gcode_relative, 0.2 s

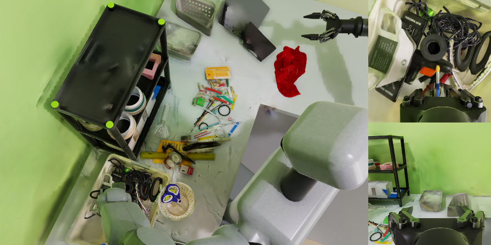R 290 -573 298, 84 46 -27, 48 -88 -2, 89. L 357 353 47, 4 -4 -100, -69 -73 0, 21. Camera 150 279 1273, 22 -25 -94, -75 -66 0

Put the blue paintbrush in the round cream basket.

T2 G91 G1 X-0.5 Y0.0 Z-0.4 A-0.1 B0.1 C0.3 S0.0
